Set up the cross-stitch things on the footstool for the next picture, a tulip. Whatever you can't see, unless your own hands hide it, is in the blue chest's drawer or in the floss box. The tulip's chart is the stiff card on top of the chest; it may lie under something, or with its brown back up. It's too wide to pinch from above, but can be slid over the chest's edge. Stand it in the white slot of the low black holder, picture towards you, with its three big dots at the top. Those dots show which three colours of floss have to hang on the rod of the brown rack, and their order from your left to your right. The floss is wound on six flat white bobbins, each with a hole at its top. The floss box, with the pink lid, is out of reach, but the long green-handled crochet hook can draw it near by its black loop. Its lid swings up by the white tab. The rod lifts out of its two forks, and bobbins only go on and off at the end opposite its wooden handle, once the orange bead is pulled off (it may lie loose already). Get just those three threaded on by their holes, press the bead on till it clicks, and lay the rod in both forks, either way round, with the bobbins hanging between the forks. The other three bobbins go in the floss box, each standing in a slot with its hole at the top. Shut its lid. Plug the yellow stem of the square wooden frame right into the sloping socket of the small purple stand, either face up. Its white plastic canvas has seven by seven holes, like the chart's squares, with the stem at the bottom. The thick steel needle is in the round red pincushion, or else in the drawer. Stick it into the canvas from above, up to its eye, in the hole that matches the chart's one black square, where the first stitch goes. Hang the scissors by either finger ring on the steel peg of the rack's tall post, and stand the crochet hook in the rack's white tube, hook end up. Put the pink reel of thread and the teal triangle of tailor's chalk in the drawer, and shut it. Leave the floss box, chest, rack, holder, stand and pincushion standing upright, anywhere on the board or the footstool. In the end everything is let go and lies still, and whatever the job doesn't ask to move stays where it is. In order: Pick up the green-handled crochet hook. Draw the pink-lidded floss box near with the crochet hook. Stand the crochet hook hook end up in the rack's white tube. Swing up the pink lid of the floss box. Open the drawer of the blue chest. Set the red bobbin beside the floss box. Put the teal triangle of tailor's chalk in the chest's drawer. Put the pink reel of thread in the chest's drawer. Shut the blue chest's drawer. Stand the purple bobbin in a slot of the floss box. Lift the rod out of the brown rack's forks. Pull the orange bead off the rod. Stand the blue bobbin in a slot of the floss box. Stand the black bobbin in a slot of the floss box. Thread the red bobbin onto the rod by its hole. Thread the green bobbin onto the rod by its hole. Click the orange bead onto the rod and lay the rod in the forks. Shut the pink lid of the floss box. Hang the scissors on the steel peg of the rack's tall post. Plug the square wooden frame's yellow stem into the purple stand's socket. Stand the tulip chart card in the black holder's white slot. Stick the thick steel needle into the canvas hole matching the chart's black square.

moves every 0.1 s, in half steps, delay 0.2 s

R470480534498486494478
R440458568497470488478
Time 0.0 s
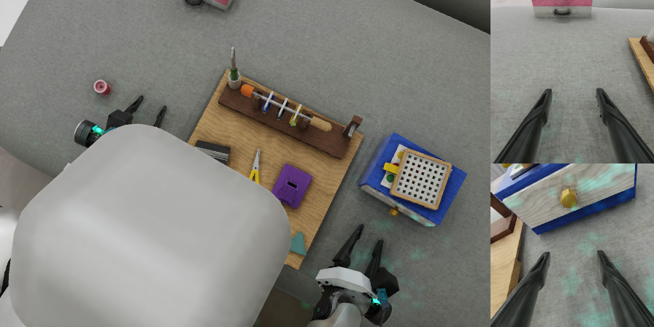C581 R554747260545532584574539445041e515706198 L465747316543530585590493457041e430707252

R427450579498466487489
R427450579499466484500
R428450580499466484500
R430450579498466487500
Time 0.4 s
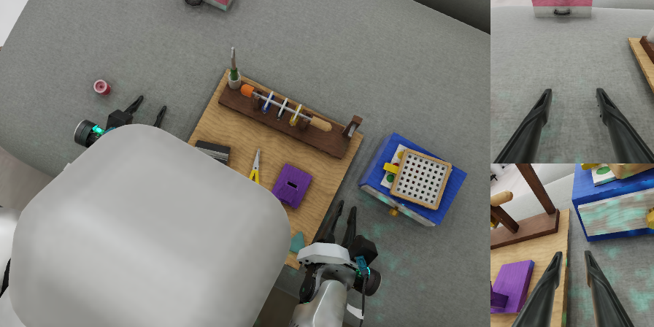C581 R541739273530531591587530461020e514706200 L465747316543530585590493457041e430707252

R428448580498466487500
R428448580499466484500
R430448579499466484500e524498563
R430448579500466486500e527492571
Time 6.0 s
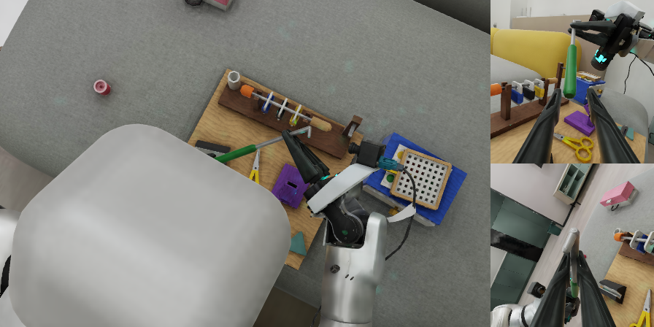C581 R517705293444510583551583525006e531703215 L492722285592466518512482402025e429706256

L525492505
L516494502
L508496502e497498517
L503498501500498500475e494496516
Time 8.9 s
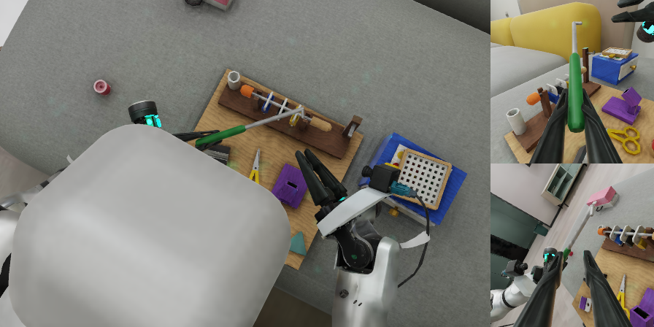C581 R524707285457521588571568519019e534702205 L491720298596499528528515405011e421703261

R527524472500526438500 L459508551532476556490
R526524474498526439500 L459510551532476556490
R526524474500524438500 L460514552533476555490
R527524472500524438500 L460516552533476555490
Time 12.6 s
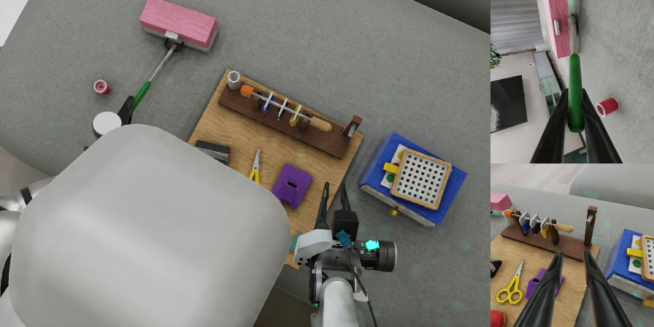C581 R535715276509534593600499491019e532700193 L458737312520537591488593465011e414700258

L476502442
L478504440
L478502440
L479502442
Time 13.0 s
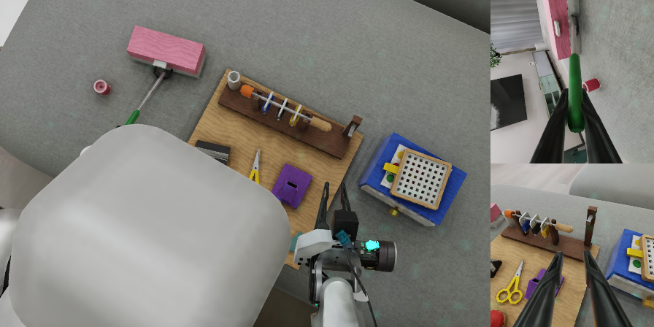C581 R535715276509534593600499491019e532700193 L454737300520537591488593465011e409697251

L479502442
L479502442
L482502454
L488502467
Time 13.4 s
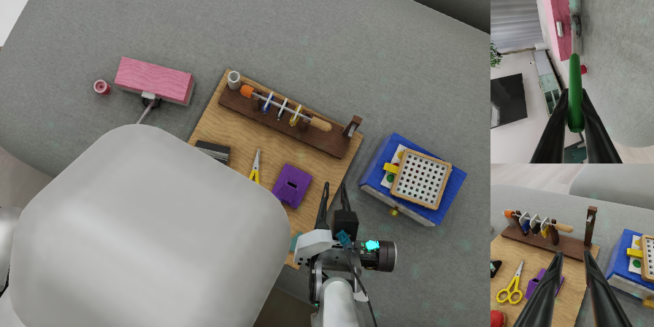C581 R535715276509534593600499491019e532700193 L449737288521537591488593465011e406693245

L493488483
L497476495
L491474482
L483478463
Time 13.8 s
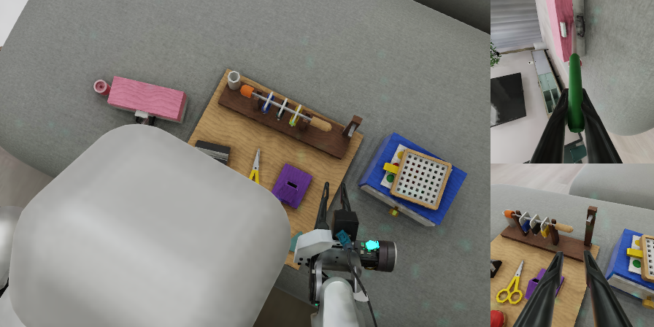C581 R535715276509534593600499491019e532700193 L447735282521538590488592464011e404690241

L490490473
L497498492
hold
hold
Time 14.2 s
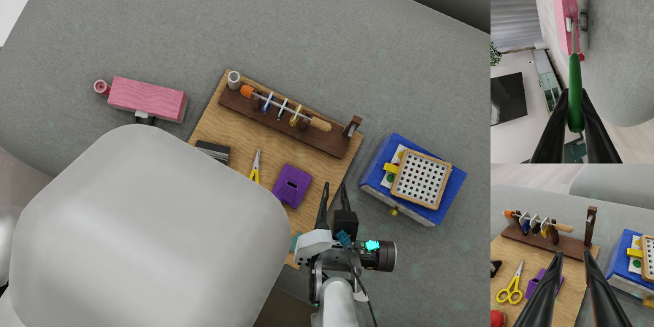C581 R535715276509534593600499491019e532700193 L445732278520538590488593464011e402687239

hold
R487494506493502526500 L531494504495514477490
R474486512485502550500 L565488508490528452490
R470480517484502556500 L576484510490532444490
R470482517484502556500 L576484510491532446490
R470482517486502555500 L576484510491534446490
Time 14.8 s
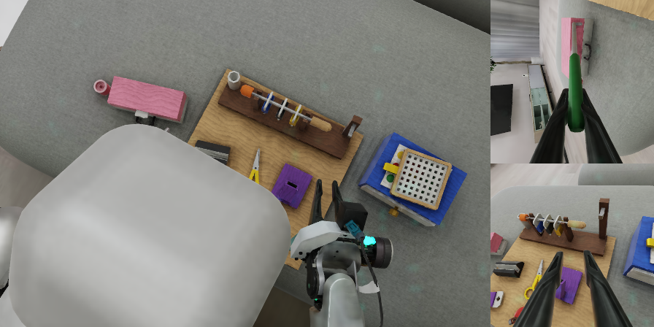C581 R531714277501543590597522489019e531702196 L454730278541535584505591459011e402688243

R472480516486502555500 L576484510489534447490
R471480514484502556500 L574482511489532447490e530530516
R470480517484502556500 L574482511491532446490e538536506
R470480517486502555500 L574482511491530446490
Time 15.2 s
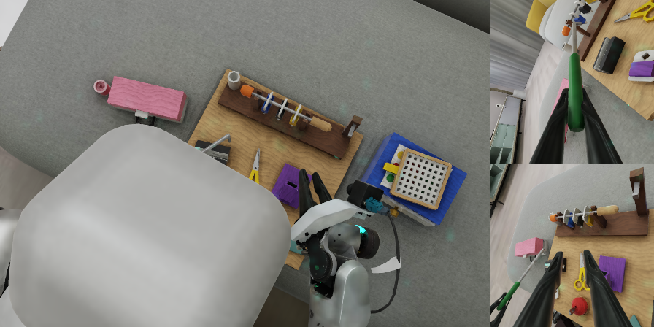C581 R524710280482551584579558482019e528704203 L471727279572519567529580447011e405693252

R470480517486504555500 L575482513491530446490
R483490511492502532500e470508527 L576480510490532444490
R495496503498500508500e476506511 L576480510490532444490e582538508
L545488506495516470490e551522498
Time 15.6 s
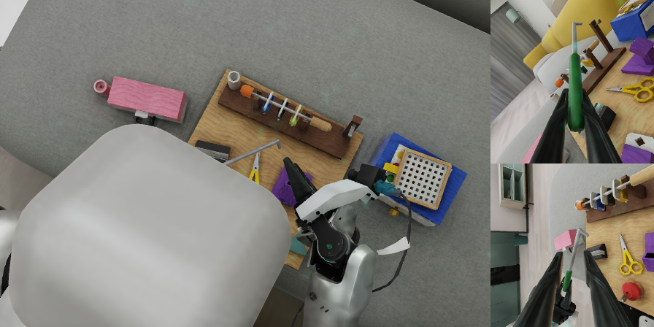C581 R518707283464550579552581472019e525706210 L486723281588490547543560432011e415701255

L512496507498500494490
hold
hold
hold
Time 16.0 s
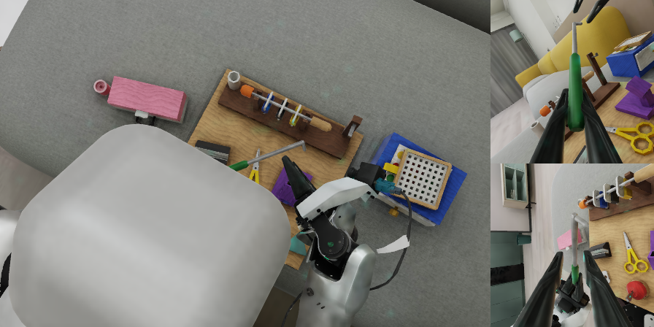C581 R518707284463549579550582472019e522707212 L494721282589475538546549426011e424705256

R495506510
R490514521
R489514524
R490512521
R493506514
R496502508
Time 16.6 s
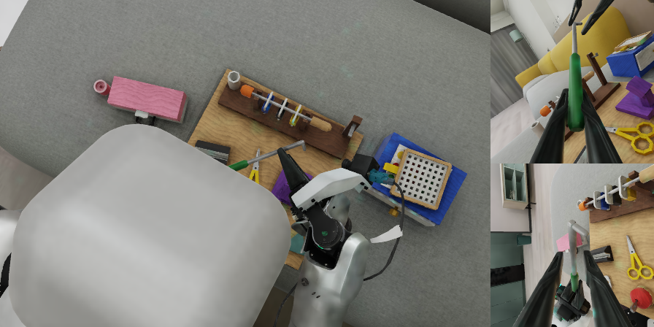C581 R516710288463550579549582471019e521707214 L494721282589475538546549426011e424705256

R498500504502502499480
R499500503502502499480
R500500500500500500493
R500500500500500500495
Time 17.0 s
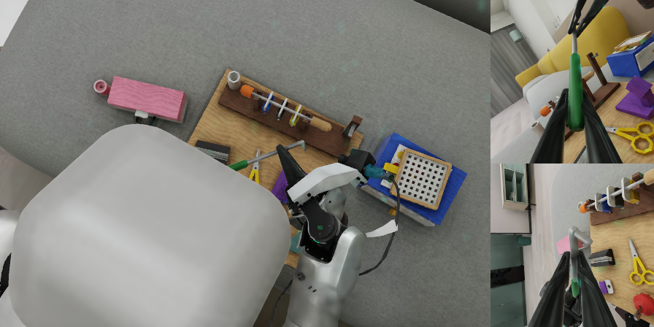C581 R516710289464549579549582471006e520707215 L494721282589475538546549426011e424705256

R500500500500500500495
R500500500500500500495
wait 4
L500500500500500500515
L500500500500500500515
L500500500500500500511
hold
